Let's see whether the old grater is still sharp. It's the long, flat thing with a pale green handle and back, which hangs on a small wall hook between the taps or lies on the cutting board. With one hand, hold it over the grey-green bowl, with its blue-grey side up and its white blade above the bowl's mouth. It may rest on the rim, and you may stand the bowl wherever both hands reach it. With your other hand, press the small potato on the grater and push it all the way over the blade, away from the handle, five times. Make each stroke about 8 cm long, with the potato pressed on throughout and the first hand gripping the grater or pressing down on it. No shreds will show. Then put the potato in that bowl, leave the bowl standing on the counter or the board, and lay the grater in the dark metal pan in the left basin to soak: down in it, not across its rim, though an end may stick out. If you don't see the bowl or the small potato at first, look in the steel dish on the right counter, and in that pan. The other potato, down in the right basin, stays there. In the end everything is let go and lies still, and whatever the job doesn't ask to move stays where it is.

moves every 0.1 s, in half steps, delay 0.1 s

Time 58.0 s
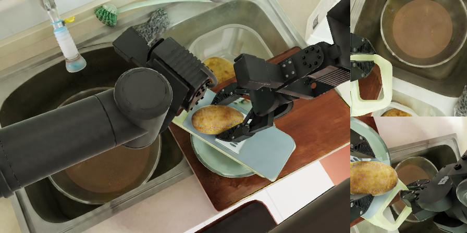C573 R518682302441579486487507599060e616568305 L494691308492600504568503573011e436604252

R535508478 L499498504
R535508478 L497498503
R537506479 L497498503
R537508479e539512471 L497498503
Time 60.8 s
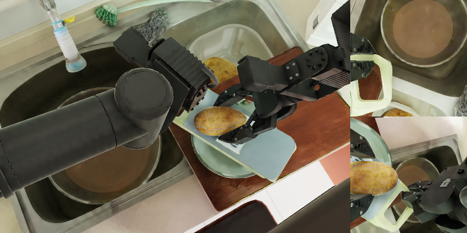C573 R519682301440579487487507599060e619570303 L494690308492600504568503573011e436604252

R537508479 L496498505
R535508478 L494498504
R535508478e542520468 L494498504
R537508479e544522464 L495500503
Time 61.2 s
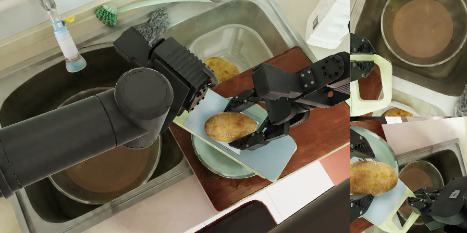C573 R524681298440579487487507599060e626572298 L494690308492600504568503573011e436604252

R537508479 L495500503
R535508478 L497500503
R535508476
R537508477
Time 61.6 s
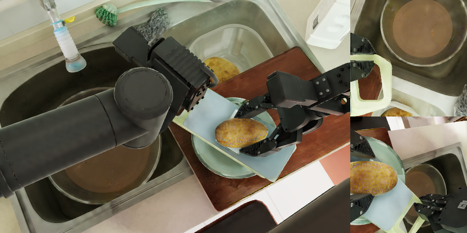C573 R529681294440579487487507599060e633574292 L494690308492600504568503573011e436604252

R539508477
R530492487
R521476494
R483476520
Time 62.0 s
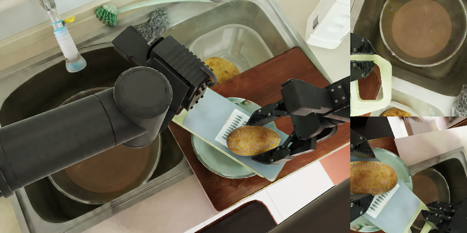C573 R535679291441580486487508599060e633568291 L493690309492600504568503574011e436604252

R451484538 L504500495
R445488538 L504500495
R444498536 L503500497
R444512536e436498559 L503500497
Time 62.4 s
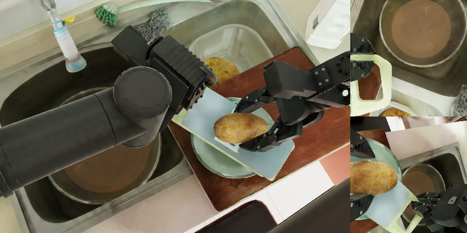C573 R526676297442580486488508599060e631571294 L493690309491600504568503574011e436604252

R442516535e425490561
R466512518
R487518508
R492524506
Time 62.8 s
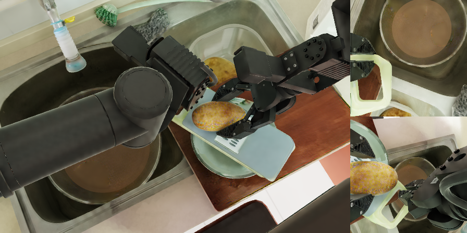C573 R517678303442580486487508599060e620570303 L493690309492600504568503573011e436604252

R497526503
R503526499
R513516492
R526510486
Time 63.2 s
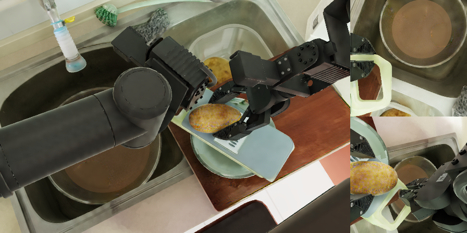C573 R516682303441579486487508599060e618572305 L493690308491600504568503574011e436604252

R535508482
R536508481 L499500504
R537510479 L497500503
R537508477 L497500503
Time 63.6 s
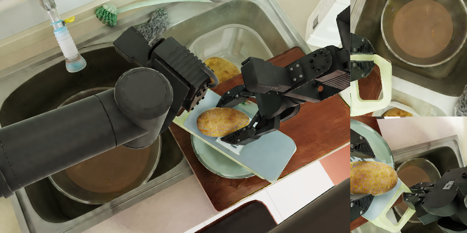C573 R520681300440579487487507599060e623573301 L494690308492600504568503573011e436604252

R537508477 L497500503
R535508476 L495500503
R535508478 L495500503
R535508476
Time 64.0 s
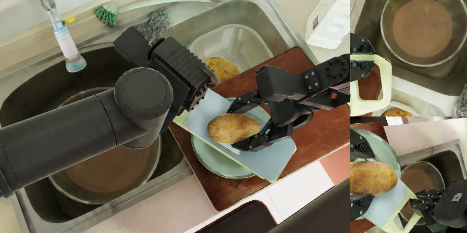C573 R526681297440579487487506599060e631576295 L494690308492600504568503573011e436604252

R535508478e547538448
R535508478e518490477
R535508476
R541508478
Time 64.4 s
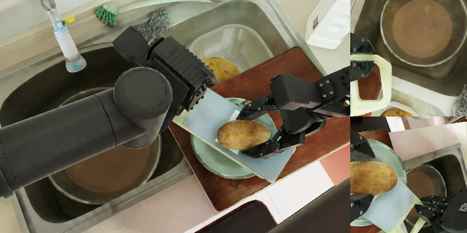C573 R530681293440579487487507599060e636577288 L494690308492600504568503573011e436604252

R530484487
R520458496
R505464504 L503502497
R503488505 L506502496
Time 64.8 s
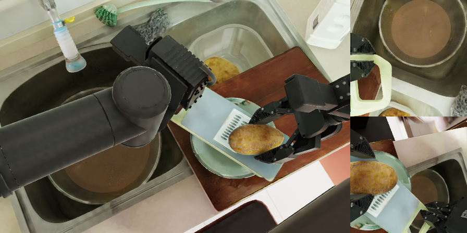C573 R535676291442580486487509599060e633564289 L493690309491600504567503574011e436604252

L506502496
L506502496
L505500497
L505500497
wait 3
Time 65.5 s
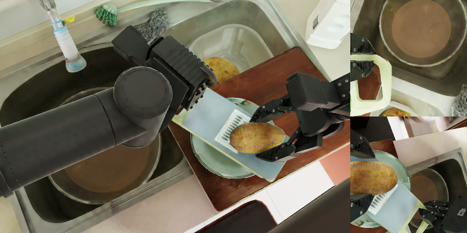C573 R535675291442580486487508599060e633561288 L493690309492600504568503573011e435604252

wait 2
R518490523 L500496500511498491490
R536478544 L499492502525498483490
R531484544 L496492501519498487490
R532484542 L501494498517498487490
R539478547 L503494505527498482490
